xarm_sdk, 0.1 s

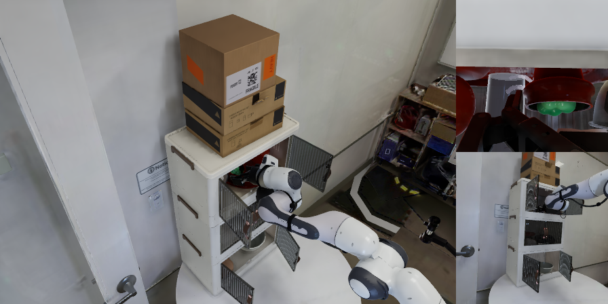R 970 -85 588, 87 -7 -49, 8 100 0, 87. Camera 205 764 1664, 54 -55 -64, -71 -70 0
arm.set_servo_cartesian([970.3, -85.1, 587.6, -179.5, 60.8, 175.8])
arm.set_gripper_position(827)

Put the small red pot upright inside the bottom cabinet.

arm.set_servo_cartesian([978.0, -90.5, 589.4, -179.3, 61.7, 175.7])
arm.set_gripper_position(825)
